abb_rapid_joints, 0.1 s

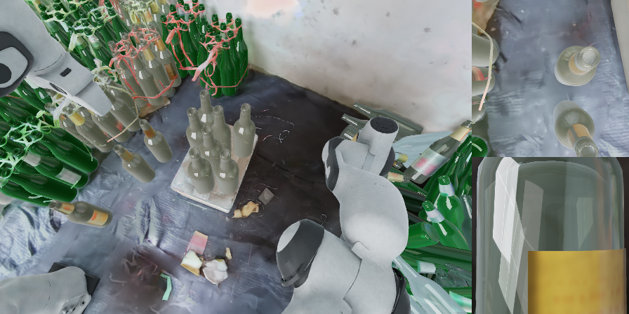R joints -23 60 3 -67 -20 130 -54, 712 -582 77, 0 -22 -97, 100 -1 0, 77. L joints 2 -11 -5 -123 -1 112 54, 492 249 405, 0 1 -100, -20 -98 0, 51. Camera 269 -223 866, 39 12 -91, 30 -95 0
T_ROB_R: MoveAbsJ [-23.2,60.0,3.4,-67.3,-19.9,130.1,-53.5], vmax, fine, tool0;
T_ROB_R: g_MoveTo 77.3;
T_ROB_L: MoveAbsJ [1.7,-11.3,-5.0,-123.3,-0.9,111.9,53.9], vmax, fine, tool0;
T_ROB_L: g_MoveTo 51.4;

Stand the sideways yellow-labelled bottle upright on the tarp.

T_ROB_R: MoveAbsJ [-23.3,61.9,3.1,-65.8,-20.1,131.0,-53.6], vmax, fine, tool0;
T_ROB_R: g_MoveTo 78.0;
T_ROB_L: g_MoveTo 52.0;
